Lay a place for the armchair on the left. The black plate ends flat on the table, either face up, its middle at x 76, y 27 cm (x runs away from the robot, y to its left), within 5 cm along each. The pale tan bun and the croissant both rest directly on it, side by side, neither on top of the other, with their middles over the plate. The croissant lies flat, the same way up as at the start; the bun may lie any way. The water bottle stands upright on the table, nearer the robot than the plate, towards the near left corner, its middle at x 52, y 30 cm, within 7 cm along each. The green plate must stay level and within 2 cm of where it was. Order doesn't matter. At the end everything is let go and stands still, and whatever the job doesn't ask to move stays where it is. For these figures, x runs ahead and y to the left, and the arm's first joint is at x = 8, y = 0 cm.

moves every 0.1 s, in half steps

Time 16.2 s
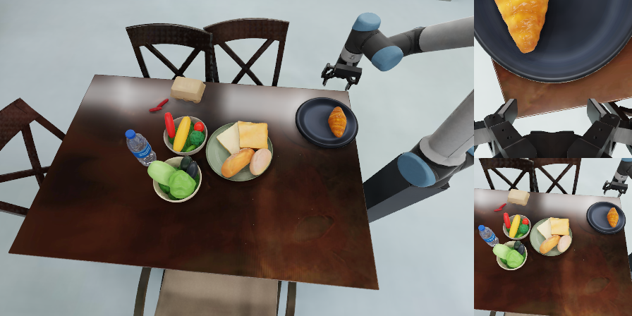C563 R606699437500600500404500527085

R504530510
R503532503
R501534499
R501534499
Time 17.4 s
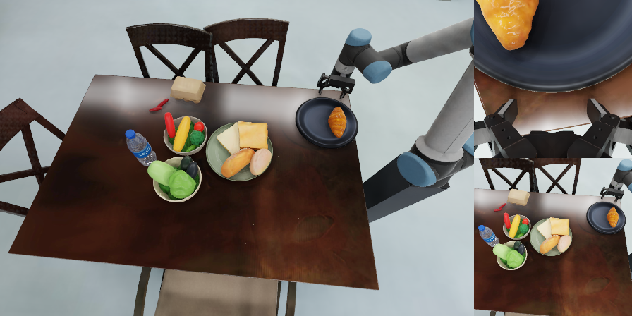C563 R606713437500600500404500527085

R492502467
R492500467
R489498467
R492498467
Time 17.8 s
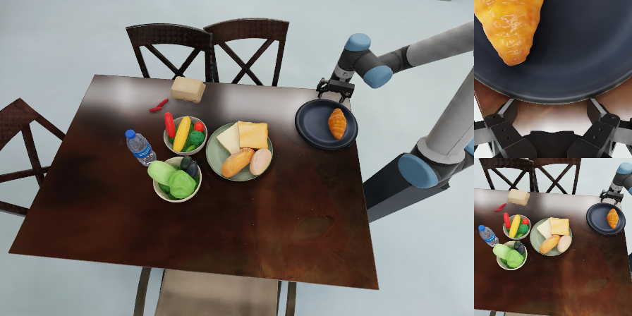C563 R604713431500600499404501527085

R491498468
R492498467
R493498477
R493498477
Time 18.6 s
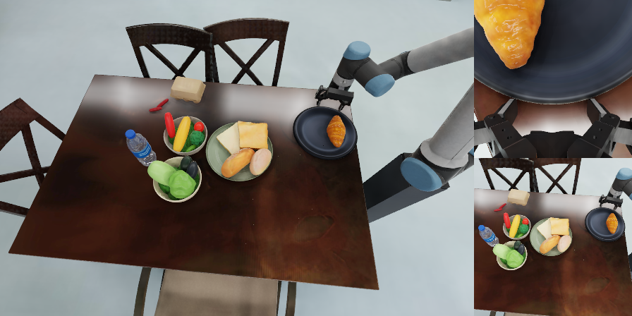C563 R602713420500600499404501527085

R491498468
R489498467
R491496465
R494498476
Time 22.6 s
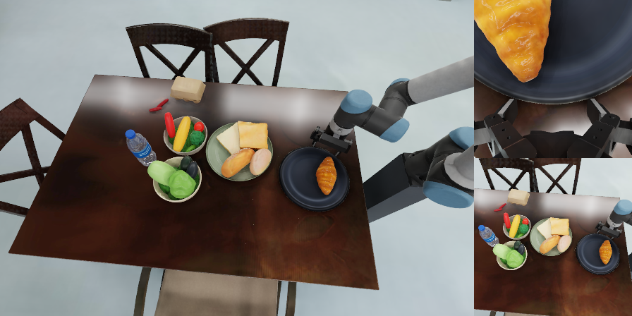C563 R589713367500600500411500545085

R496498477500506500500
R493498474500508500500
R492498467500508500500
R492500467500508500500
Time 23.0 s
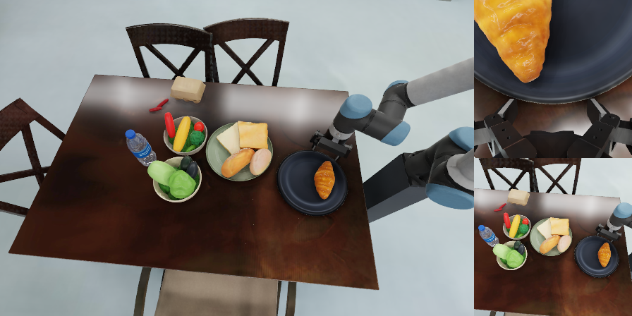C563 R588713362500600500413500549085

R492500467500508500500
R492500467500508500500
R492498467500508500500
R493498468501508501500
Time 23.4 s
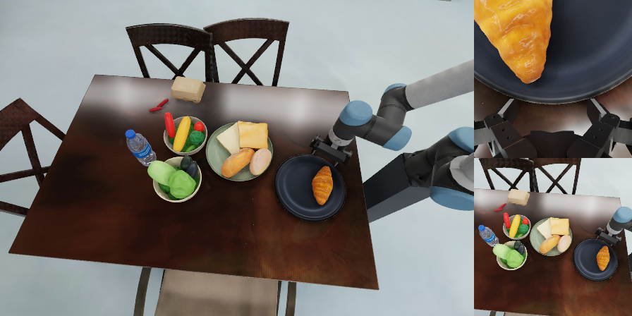C563 R587713356500600500416500554085

R494500478
R494500478500506500500
R493500474500508500500
R491498468500510500500
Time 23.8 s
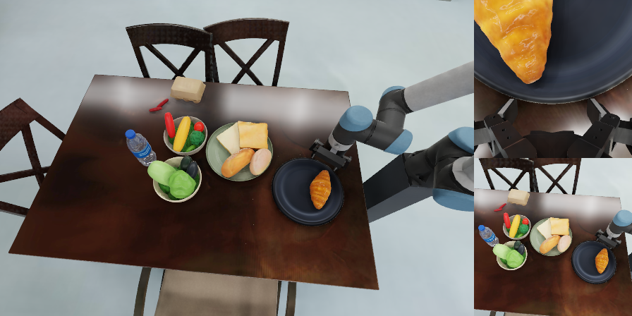C563 R586713352500600500418500558085

R491500468500510500500
R491500468500510500500
R489500467500510500500
R489500467500508500500
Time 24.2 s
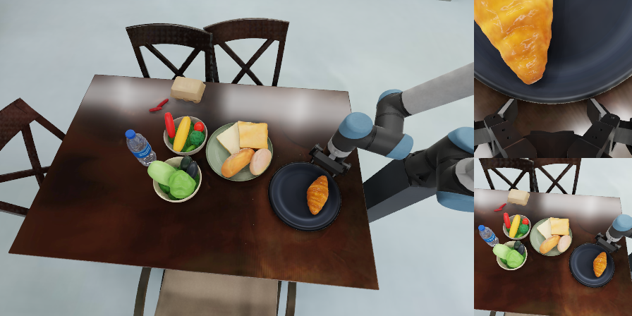C563 R584713346500600500422500563085

R489500470500508500500
R494500478500506500500
R491500478500508500500
R490500474500508500500
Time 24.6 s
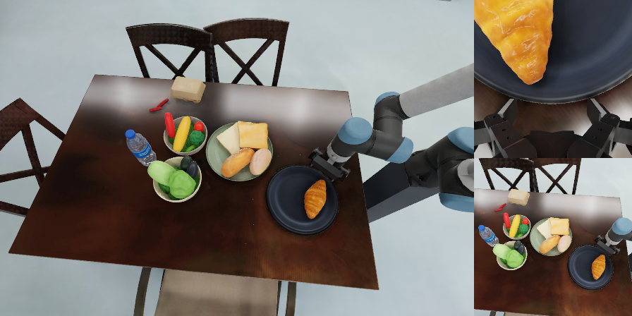C563 R583713341500600500425500567085

R488500468500510500500
R489500470500510500500
R488500471500512500500
R486500469500512500500
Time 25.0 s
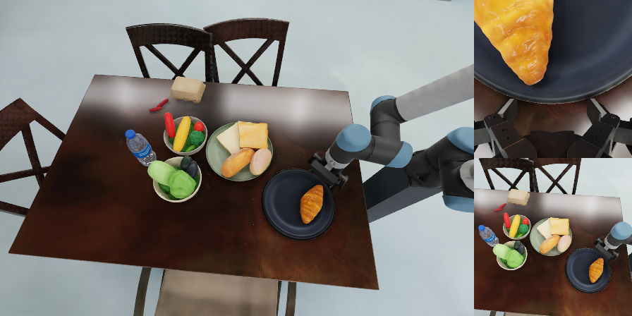C563 R581713336500600500430500572085

R486500469500512500500
R488500468500510500500
R491500478500506500500
R490500480500506500500
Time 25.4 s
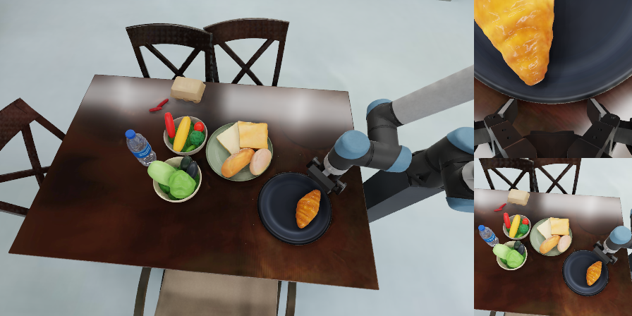C563 R579713331500600500434500576085

R487500477500508500500
R485500471500512500500
R485500471500512500500
R483500472499510499500
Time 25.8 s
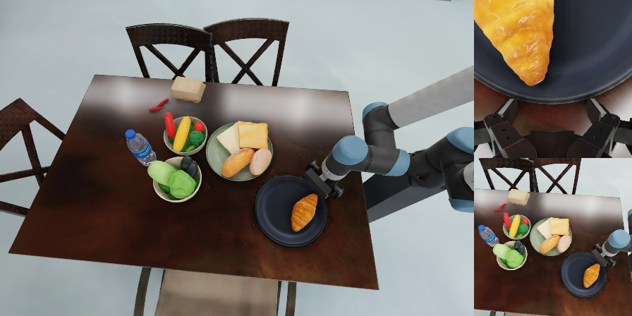C563 R576713326500600500440500580085

R482500471499510499500
R483500469500510500500
R485500471500512500500
R490500480500508500500
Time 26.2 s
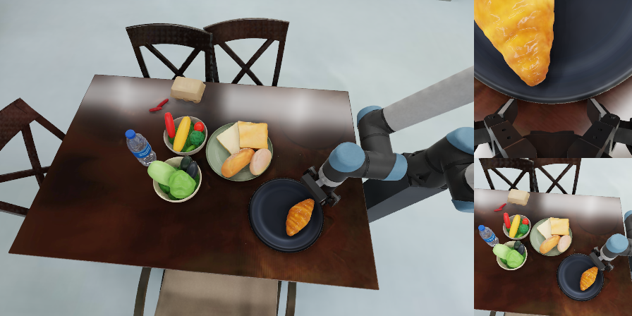C563 R573713321500600500445500584085

R487500482500508500500
R484500479500506500500
R477500475500510500500
R477500475500510500500
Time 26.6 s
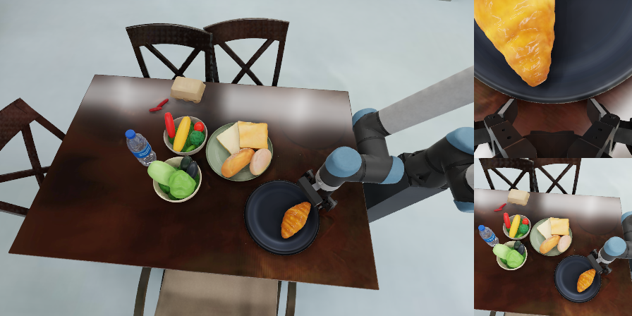C563 R570713317500600500450500586085

R479500473500510500500
R479500473500510500500
R479500473500510500500
R479500473500510500500
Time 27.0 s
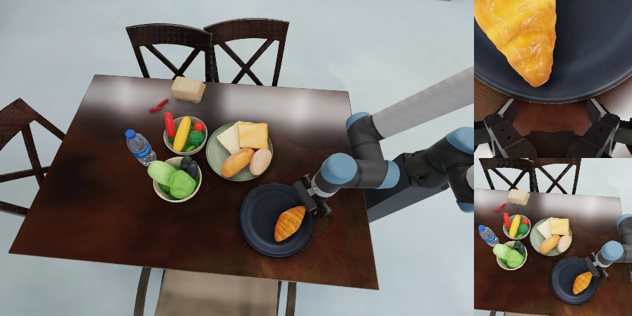C563 R566713313500600500456500590085

R487500482
R485500484501506499500
R480500483501506499500
R474500477500508500500
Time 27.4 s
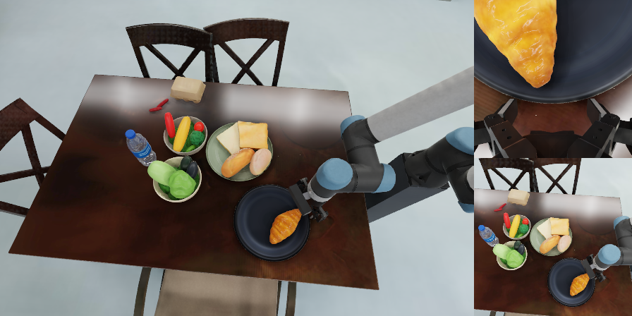C563 R563713309500600500459500591085

R474500477500508500500
R477500477500510500500
R474500477500510500500
R476500479500508500500
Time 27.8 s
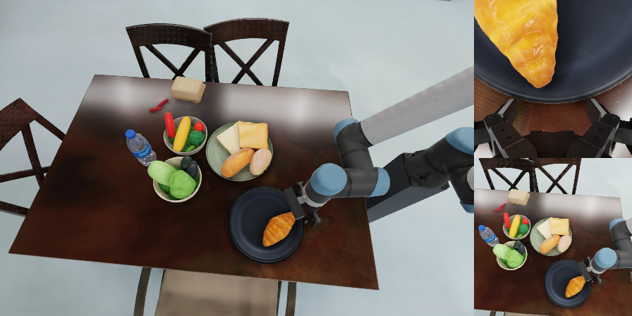C563 R558713306500600500465500594085

R474500477500508500500
R484502485
R482502486500506500500
R480500486500506500500
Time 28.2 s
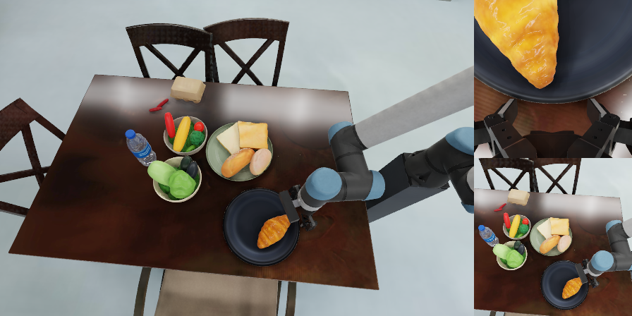C563 R555713303500600500469500595085

R470500481500508500500
R471500483500506500500
R471502483500506500500
R473500481500506500500
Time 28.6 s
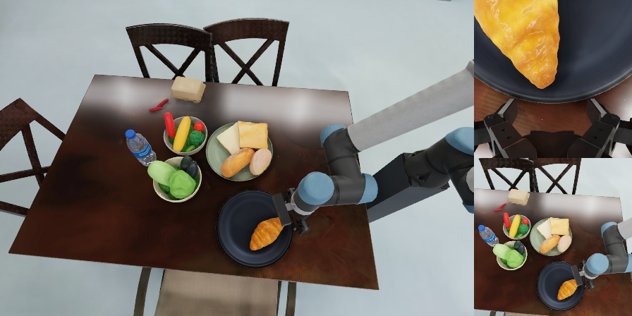C563 R549713300500600500473500596085

R473500481500508500500
R473500481499508499500
R481502488
R482502489500504500500
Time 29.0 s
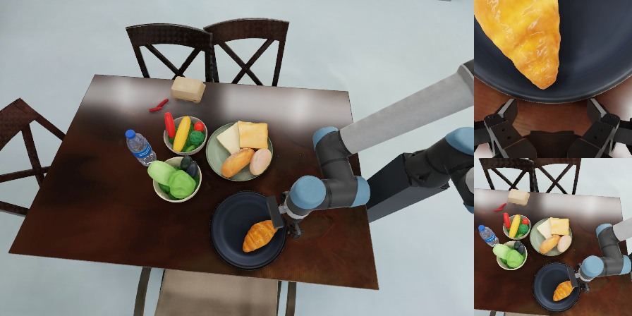C563 R545713297500600500477500597085

R482500489
R496460493
R517420501
R510390526500484500500
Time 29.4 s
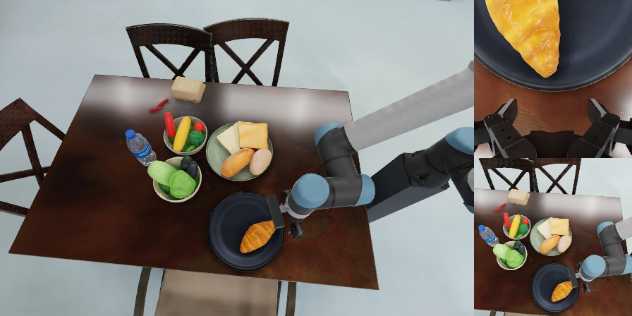C563 R545705297500600500477500597085

R487390546500468500500
R481430538500472500500
R491468516500488500500
R500496500
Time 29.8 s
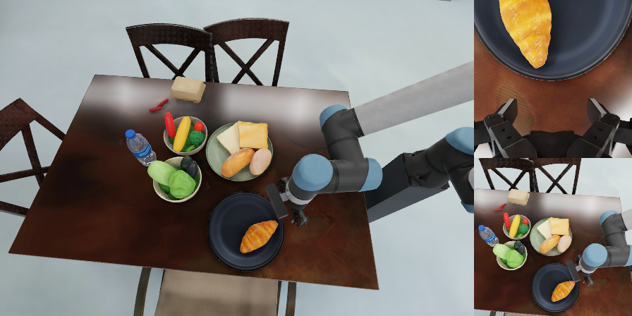C563 R543694302500600500464500593085

R500496500
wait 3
R495496507
R483494523500494500500
R466490549500486500500
R452486575500478500500
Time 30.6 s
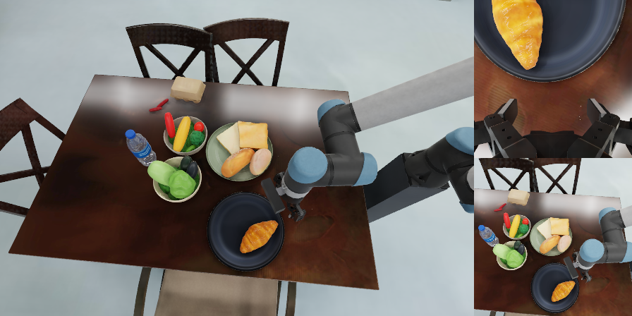C563 R539692307500600500459500591085

R443484596500472500500
R440484610500470500500
R442484618500468500500
R447484621500468500500
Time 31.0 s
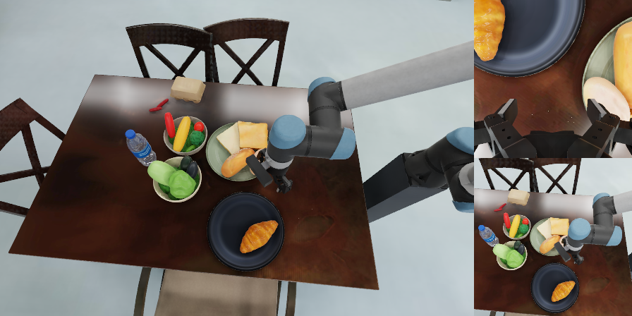C563 R529688327500600500442500582085

R456486616500470500500
R464490604500474500500
R475494581500480497500
R484498551500488497500
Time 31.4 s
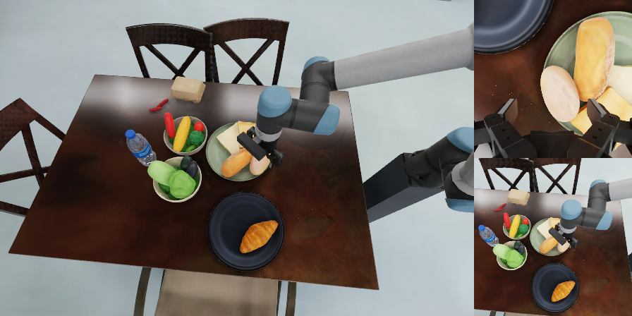C563 R523686345500600500430500572085

R493500522
R498504507
R500504503
R499504501
R499504501
R500506500
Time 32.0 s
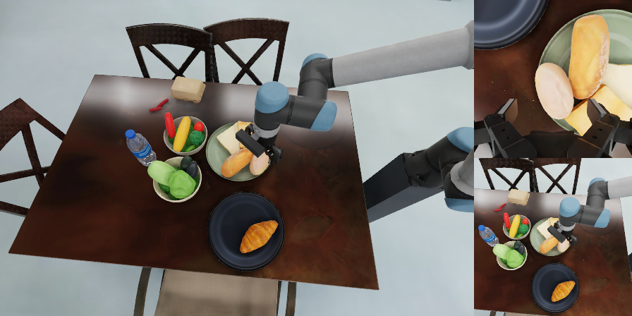C563 R522685347500600500430500571085

hold
hold
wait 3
R499508496500486500500
R496516490500474500500
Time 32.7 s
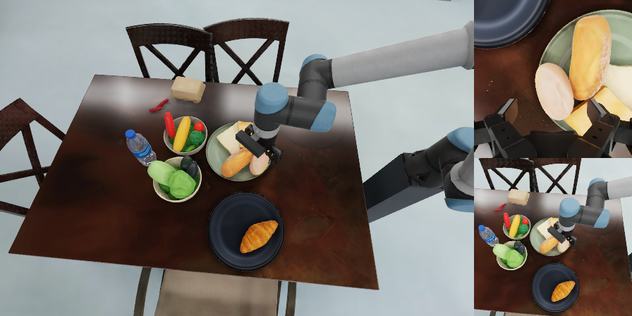C563 R522686346500600500426500568085

R495522486500464500491
R494524484500466500491
R494524484500466500487
R494524484500466500495
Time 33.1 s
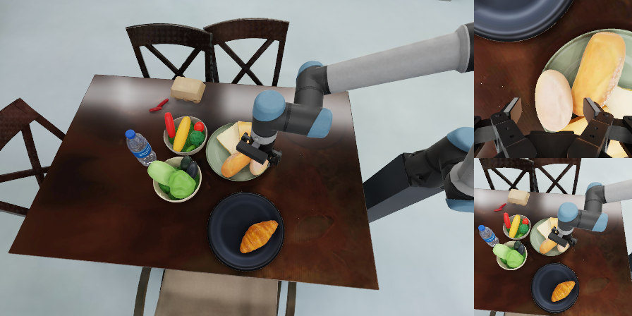C563 R520690344500600500413500550073

R495524483500464500491
R495524483500464500495
R498528489500478500500
R500532494500490500500
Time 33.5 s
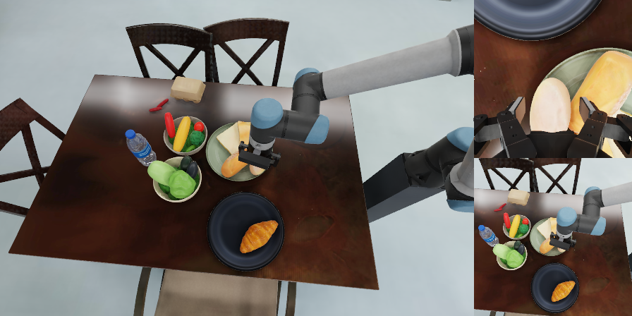C563 R520695342500600500406500534067

R501534499
R501534499
R501534499
R503534497
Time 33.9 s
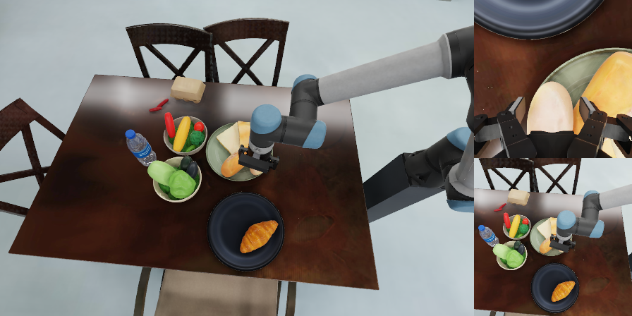C563 R519701342500600500406500533067

R501532499
R501526499
R501520499
R503510497500500500460
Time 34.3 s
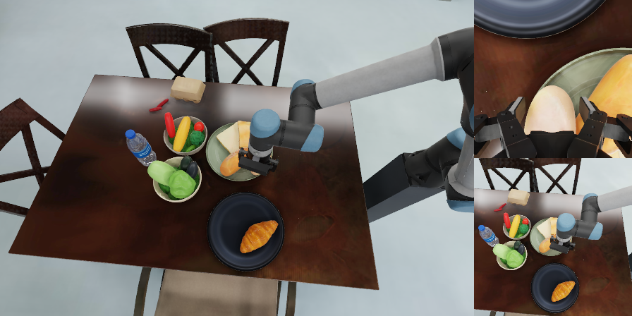C563 R519705342500600500406500533066

R501506499500500500460
R501502499500500500460
R501502499500500500460
R501500499500500500460
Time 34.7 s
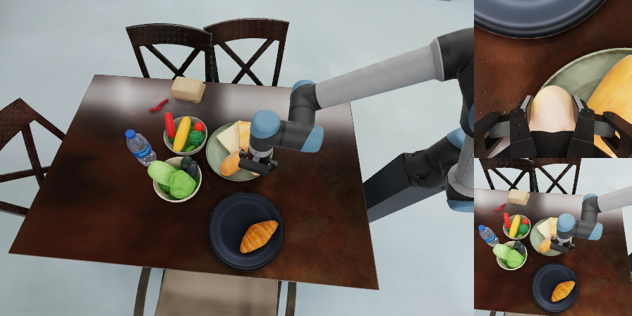C563 R520705342500600500406500533047

R501500499500500500460
R501500499499500499460
hold
hold
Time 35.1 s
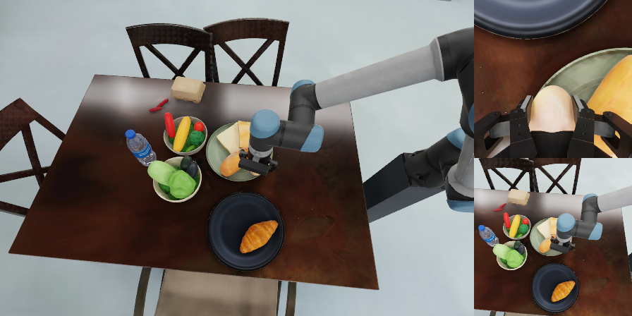C563 R520705341500600500406500533047

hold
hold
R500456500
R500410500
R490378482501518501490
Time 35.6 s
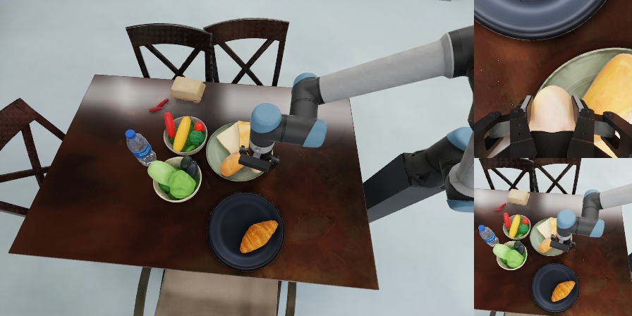C563 R520696341501600500406501534046

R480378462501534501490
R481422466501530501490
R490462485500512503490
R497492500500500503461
